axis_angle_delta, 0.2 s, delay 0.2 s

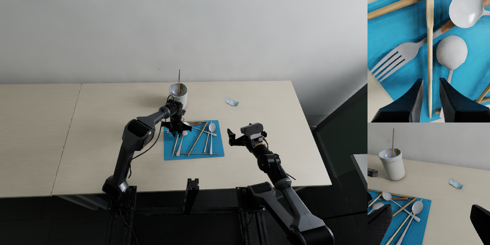R 252 -233 245, 87 23 -44, 26 -97 1, 100. L 326 50 38, -17 -7 -98, -22 -97 10, 21. Camera -188 39 1046, 51 -2 -86, 0 -100 2

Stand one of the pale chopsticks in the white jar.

right position: 0.0 0.0 0.0; rotation: 0.71 -0.49 -0.51 0.1; gripper: 10.0
left position: -0.1 -0.1 -1.9; rotation: -0.39 -0.92 0.08 0.5; gripper: 2.2
